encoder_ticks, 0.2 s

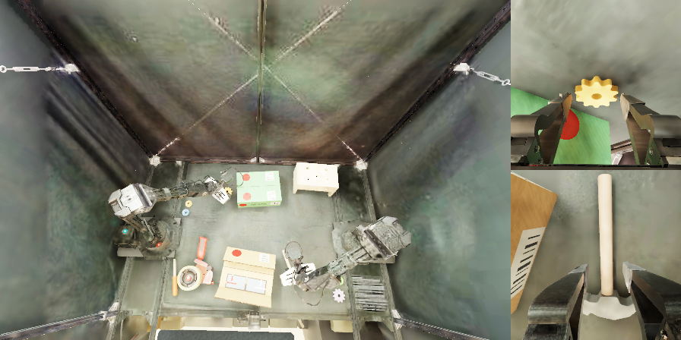R joints 34 8 33 -24 51 121, -130 -160 37, 26 17 -95, 33 -94 -7, 34. L joints 38 6 43 7 13 -11, 241 171 27, 31 -34 -89, 74 67 0, 55. Camera -175 8 1137, 44 0 -90, 2 -100 1
2431,2134,2424,1780,2630,3419,34,2477,2111,2540,2132,2200,1920,55

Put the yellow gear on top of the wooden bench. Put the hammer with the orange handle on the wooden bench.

2425,2149,2431,1775,2611,3424,33,2480,2108,2541,2141,2196,1911,55
